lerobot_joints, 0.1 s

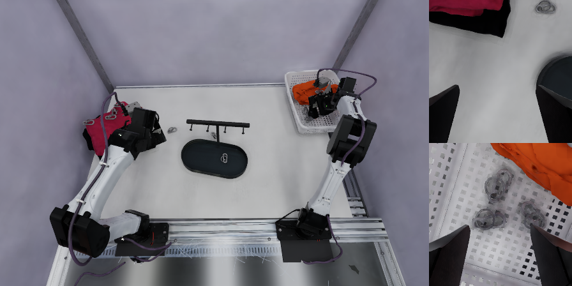R joints -22 129 105 -33 -26 -40, 526 -457 68, 63 22 -75, 40 -91 7, 65. L joints -17 68 64 -50 -26 -34, 289 275 205, 64 26 -72, 42 -91 5, 84. Camera -177 13 955, 52 1 -86, -1 -100 -2
{"right_j1.pos": -22.0, "right_j2.pos": 129.2, "right_j3.pos": 105.1, "right_j4.pos": -33.2, "right_j5.pos": -25.7, "right_j6.pos": -39.8, "right_grip.pos": 77, "left_j1.pos": -17.1, "left_j2.pos": 67.8, "left_j3.pos": 64.5, "left_j4.pos": -50.4, "left_j5.pos": -26.5, "left_j6.pos": -33.9, "left_grip.pos": 100}

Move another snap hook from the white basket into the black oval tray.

{"right_j1.pos": -22.0, "right_j2.pos": 129.2, "right_j3.pos": 103.3, "right_j4.pos": -31.3, "right_j5.pos": -29.3, "right_j6.pos": -41.0, "right_grip.pos": 78, "left_j1.pos": -17.1, "left_j2.pos": 67.8, "left_j3.pos": 64.5, "left_j4.pos": -50.4, "left_j5.pos": -26.5, "left_j6.pos": -33.9, "left_grip.pos": 100}
